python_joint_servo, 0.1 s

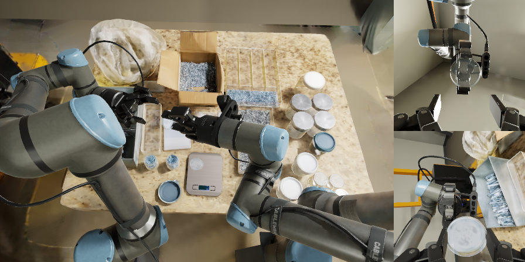R joints -26 -74 -137 8 91 87, 338 97 371, 41 83 -39, -13 -37 -92, 55. L joints -64 -113 -96 -177 55 16, 364 156 379, -41 -85 33, 90 -43 0, 70. Camera -14 20 1003, 45 0 -89, 2 -100 1
right.servo_j([-0.454, -1.293, -2.383, 0.148, 1.595, 1.518])
right.gripper.move(0.055)
left.servo_j([-1.124, -1.964, -1.677, -3.085, 0.962, 0.271])
left.gripper.move(0.070)

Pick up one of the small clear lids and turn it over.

right.servo_j([-0.445, -1.282, -2.390, 0.214, 1.585, 1.570])
right.gripper.move(0.014)
